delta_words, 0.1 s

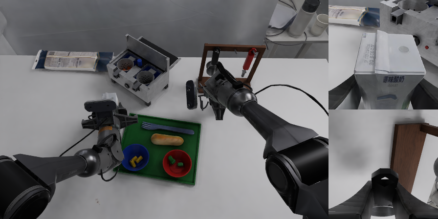R 172 643 465, 19 85 49, -1 -50 87, 20. L -165 649 421, -12 40 91, 99 2 13, 46. Camera 722, 0 84 54, 100 0 0

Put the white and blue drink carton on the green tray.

R right 5 up 26 away 11 tipaway 9 cw 18 tipleft 18 close 20 L right 56 up 11 near 51 tipaway 2 cw 6 tipright 1 close 10
